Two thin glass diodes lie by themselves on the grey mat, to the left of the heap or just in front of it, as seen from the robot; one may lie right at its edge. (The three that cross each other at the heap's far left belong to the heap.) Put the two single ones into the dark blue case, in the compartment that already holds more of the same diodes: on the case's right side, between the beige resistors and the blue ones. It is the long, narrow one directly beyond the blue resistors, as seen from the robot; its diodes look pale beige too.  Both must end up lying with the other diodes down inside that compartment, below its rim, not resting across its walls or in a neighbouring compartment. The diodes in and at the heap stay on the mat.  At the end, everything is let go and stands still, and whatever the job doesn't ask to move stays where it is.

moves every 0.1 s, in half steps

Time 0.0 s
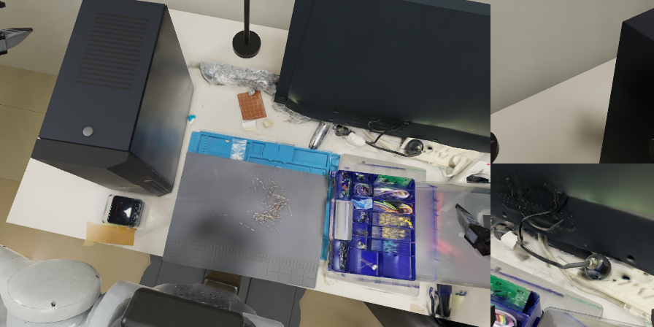C576 R622672270476558578596503528080e584656167 L389638356558557558571500429080e367640253

R467508497491486491460
R433514492484470481460
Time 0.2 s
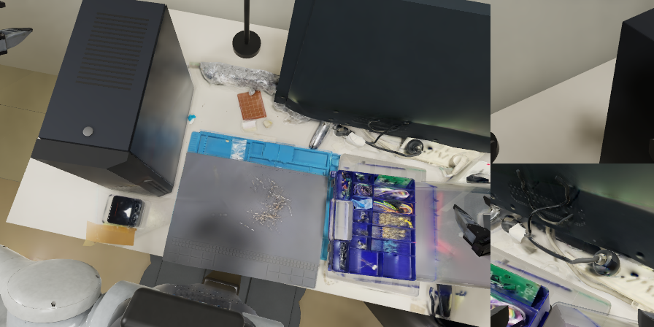C576 R617673270473562574594500534056e584655166 L389638356558557558571500429080e367640253

R407518490478460475460
R395522489474458473465
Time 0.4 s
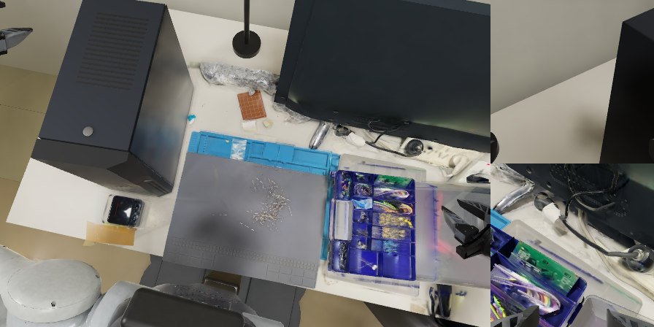C576 R608675269469570564588495547027e585652165 L389638356558557558571500429080e367640253

R384526489474456471477e513446486
R378526487472456472491e517440493
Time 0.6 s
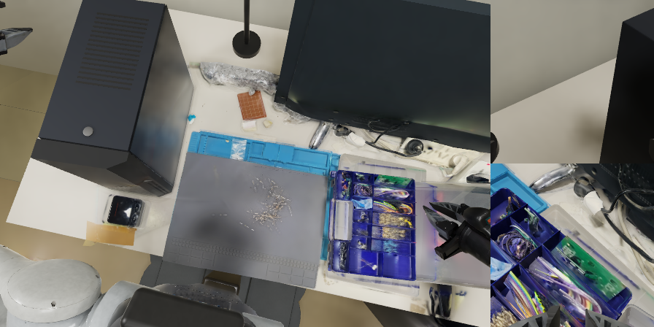C576 R596677268468578553579491560012e586647165 L389638356558557558571500429080e367640253

R373536481471458475500
R374532482474462475500
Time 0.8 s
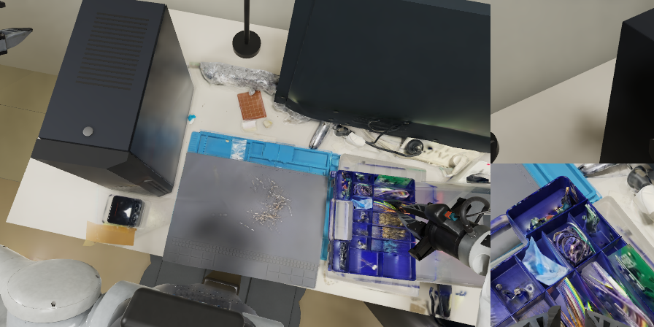C576 R583680266469586541569491572012e588643166 L389638356558557558571500429080e367640253

R374528484476466476500
R374526487476468476500
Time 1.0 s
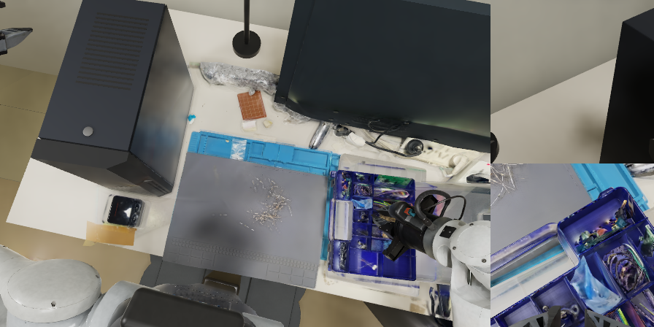C576 R571683264473591530561492579012e591639169 L389638356558557558571500429080e367640253

R375528486479472477500
R376532488482474478500
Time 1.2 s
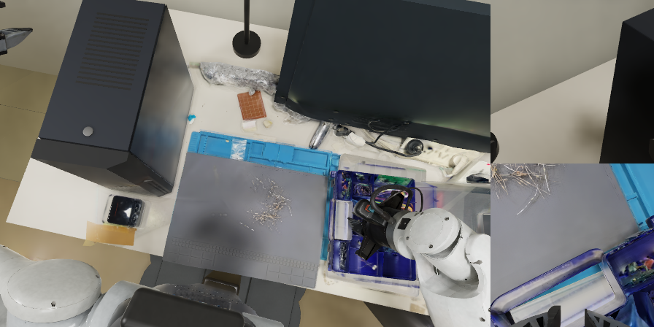C576 R561685264477594523555493583012e594636174 L389638356558557558571500429080e367640253

R377538485481476481500
R385544488482472487500
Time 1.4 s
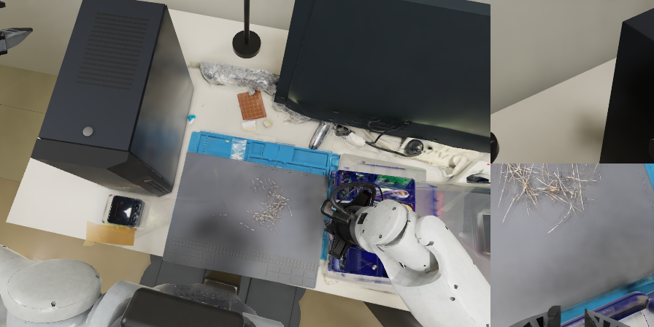C576 R546690262480597514547497588012e598627187 L389638356558557558571500429080e367640253

R429528490488486486500
R436524495493496479500e475330633
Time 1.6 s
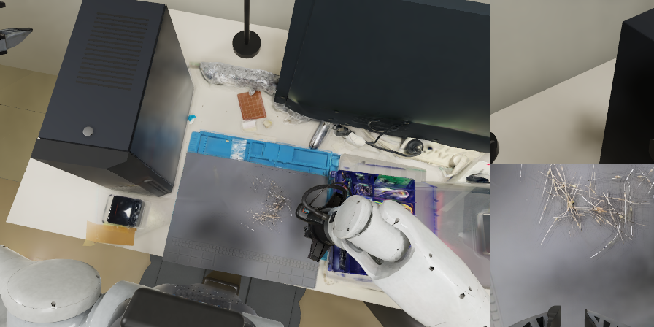C576 R537694260480598508542502591012e599618197 L389638356558557558571500429080e367640253

R426528505497498472500e448340681
R403562487489498470500e421380729
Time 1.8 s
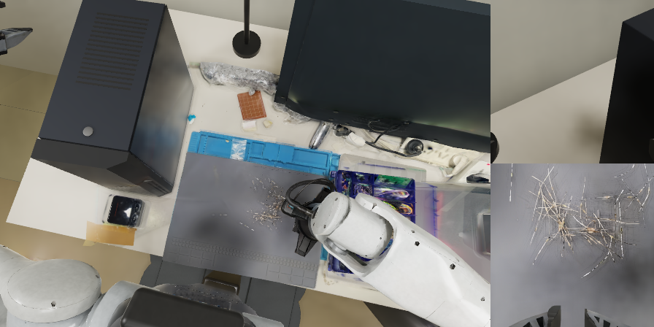C576 R531695263485598510543498590012e596607209 L389638356558557558571500429080e367640253

R382590473483496473500e384420761
R380602464483496475500e357452757
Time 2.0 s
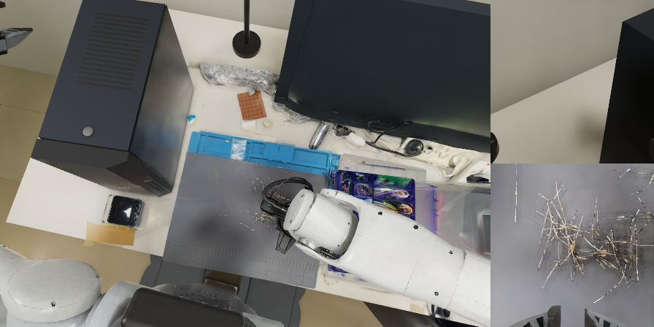C576 R522701263490599507545498589012e588600227 L389638356558557558571500429080e367640253

R385604461484498477500e335478733
R412584465486496482500e352496670
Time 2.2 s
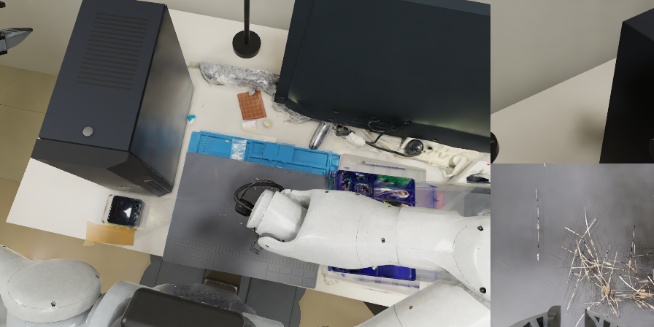C576 R512709260496600503546499589012e575598246 L389638356558557558571500429080e367640253

R445556472491494487500
R477526490497496495500
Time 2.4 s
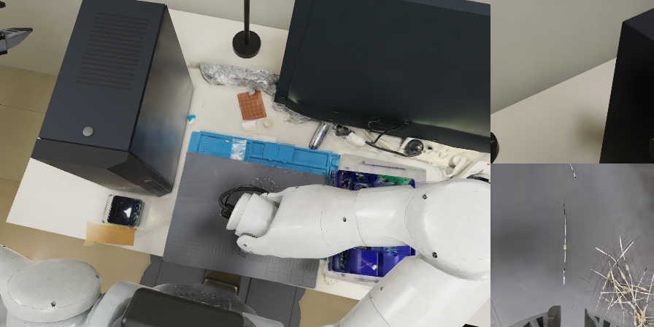C576 R508714258500600500545500589012e566598254 L389638356558557558571500429080e367640253

R490508494
hold
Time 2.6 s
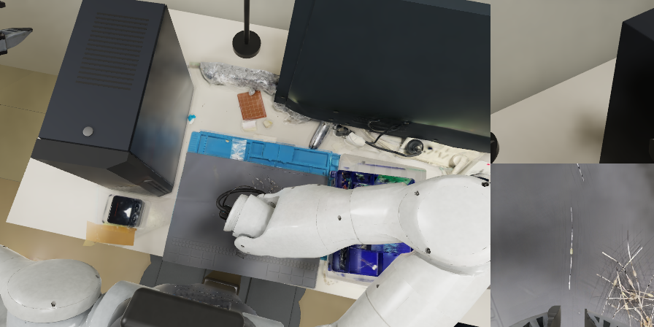C576 R507715258500600500544500590012e565599255 L389638356558557558571500429080e367640253

hold
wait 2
R488520506500504500500
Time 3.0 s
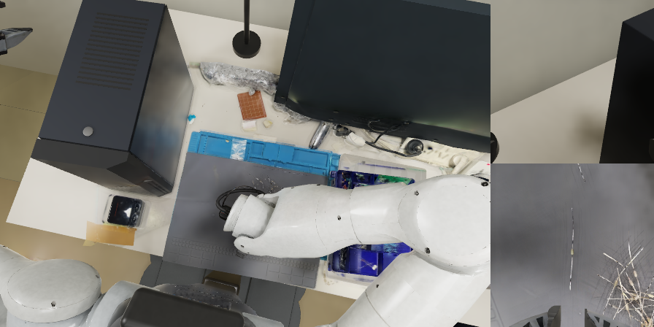C576 R506715258500600500545500589012e564599256 L389638356558557558571500429080e367640253

R477538512500506500500
R477546508
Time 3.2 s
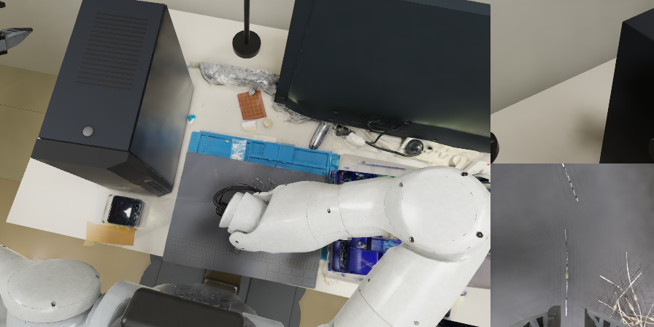C576 R504719260499600501547500588012e561602259 L389638356558557558571500429080e367640253

R481548503497502499500e457526534
R489540501e463516524
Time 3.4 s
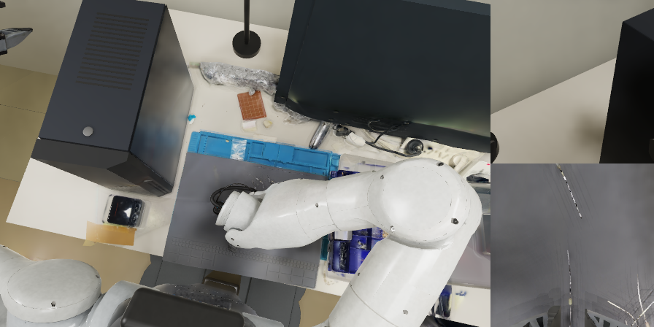C576 R502723261499600500548500588012e558604262 L389638356558557558571500429080e367640253

R496528500
R499520498
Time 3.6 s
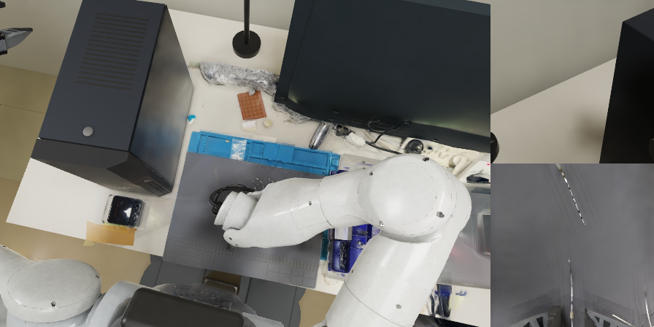C576 R502726261500600500547500588012e556606263 L389638356558557558571500429080e367640253

R502518499
R502510499
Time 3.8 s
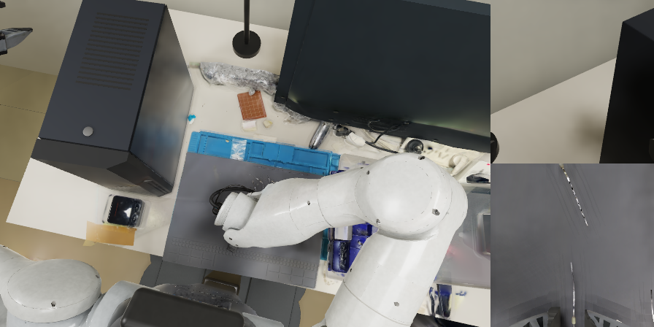C576 R502727260500600500547500588012e556606264 L389638356558557558571500429080e367640253

R503506501e488494502
R503506501500502500489e488494504
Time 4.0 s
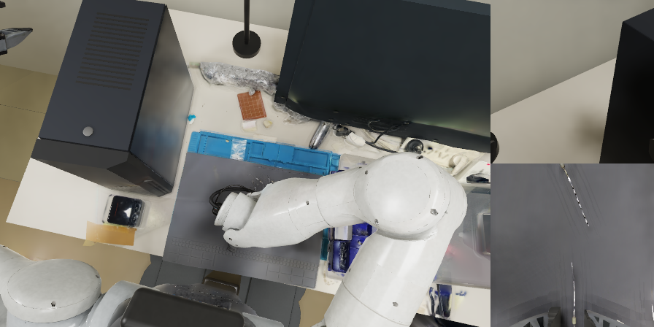C576 R501727260499600500547501588007e555606264 L389638356558557558571500429080e367640253

R501504502502502499489
R504504500
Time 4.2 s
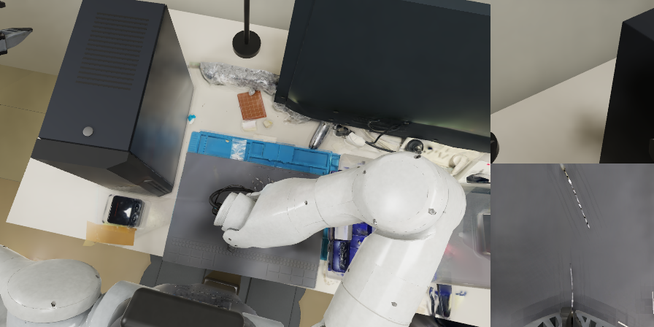C576 R501727260500600500548500588001e554605264 L389638356558557558571500429080e367640253

R504504500
R504504500
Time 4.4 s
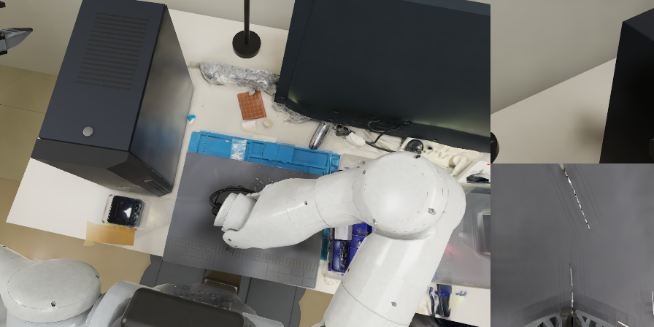C576 R501727260500600500548500588001e554605264 L389638356558557558571500429080e367640253

R504504500
R504494500
R504486500
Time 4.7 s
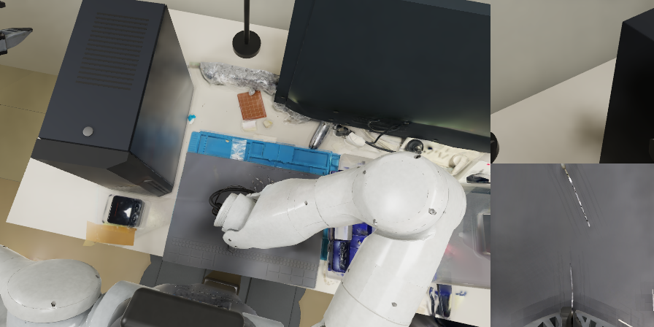C576 R502726260500600500548500588001e554605264 L389638356558557558571500429080e367640253

R504466503
R502452504
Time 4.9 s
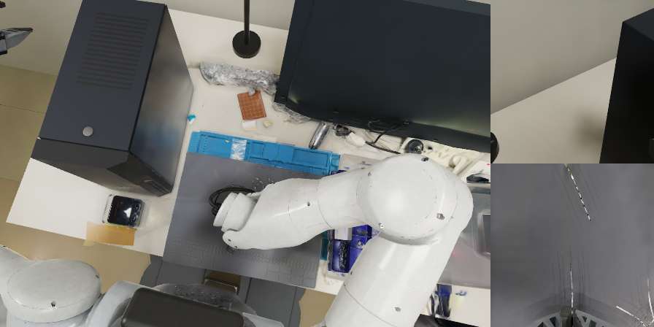C576 R502723260500600500548500588001e555602262 L389638356558557558571500429080e367640253

R501468506
R503488505
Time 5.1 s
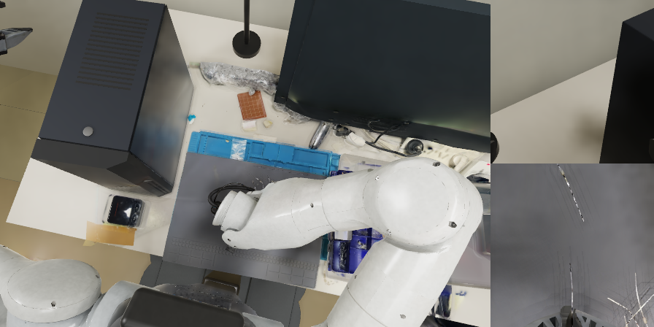C576 R502720261500600501548500588001e556600261 L389638356558557558571500429080e367640253

hold
hold
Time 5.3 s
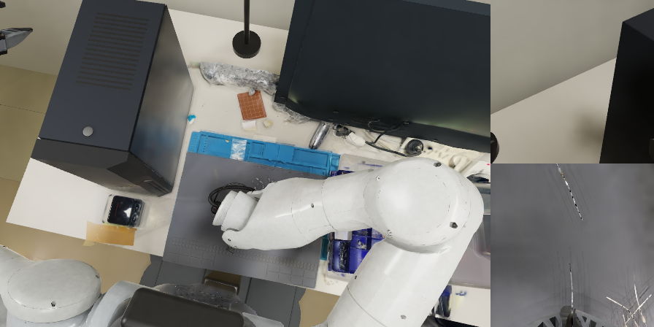C576 R502720261500600501548499588001e556600261 L389638356558557558571500429080e367640253

hold
R517476498
R530450498500498500500
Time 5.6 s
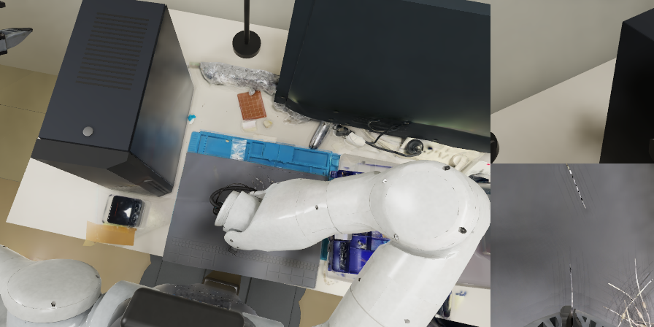C576 R504717259500600499547501588001e559597258 L389638356558557558571500429080e367640253

R552426504503492501500
R569414507503490501500
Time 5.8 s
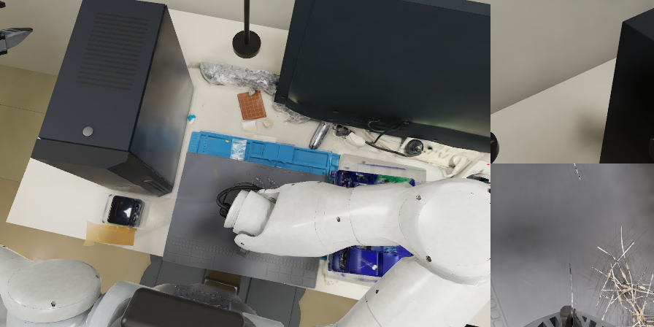C576 R510710258501600498543501590001e565592251 L389638356558557558571500429080e367640253

R590418507503492501500e578436378
R599428509504492503500e575448362
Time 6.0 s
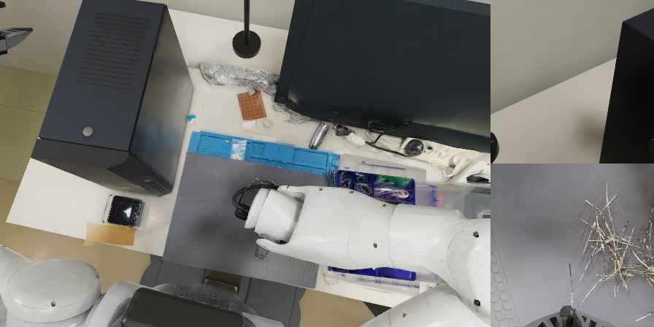C576 R519702258500600497538503592001e573587239 L389638356558557558571500429080e367640253

R612440512507490501500
R613452509507492501500
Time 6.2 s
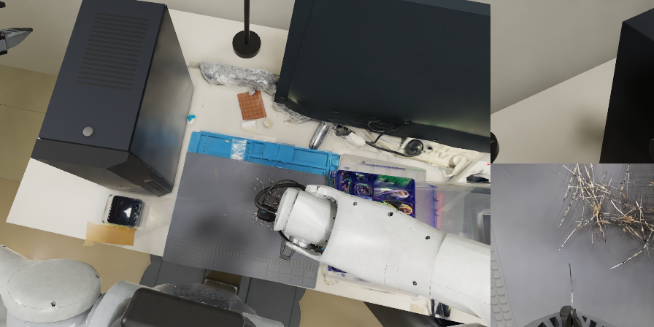C576 R531698257501600498533502594001e580584225 L389638356558557558571500429080e367640253

R613468504505492502500e531482369
R615476508506490503500e508474385
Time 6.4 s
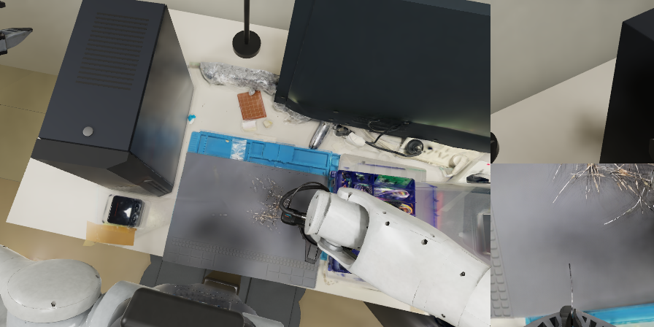C576 R543696256500600497529503596001e583583213 L389638356558557558571500429080e367640253

R623480510506490499500
R623486510506490499500
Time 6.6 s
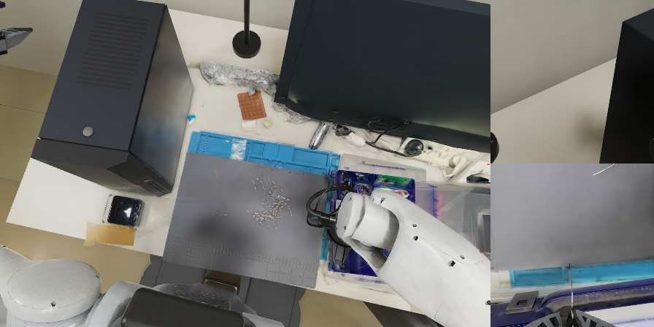C576 R555695256499600498525502597001e583581204 L389638356558557558571500429080e367640253

R623490506506490499500
R622492504504490498500
